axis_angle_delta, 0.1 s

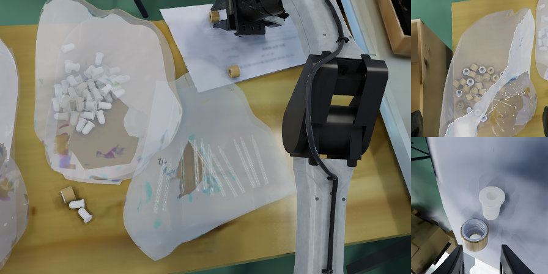R 606 -205 34, 39 43 -81, -86 -13 -49, 30. L 279 291 314, 50 -1 -87, -1 -100 0, 98. Camera 9 -5 707, 44 -20 -88, -9 -98 18

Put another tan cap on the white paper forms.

right position: -0.7 -0.8 2.3; rotation: -0.65 -0.52 -0.55 0.7; gripper: 2.9
left position: 0.0 0.0 0.0; rotation: -0.98 -0.17 -0.09 0.1; gripper: 9.8
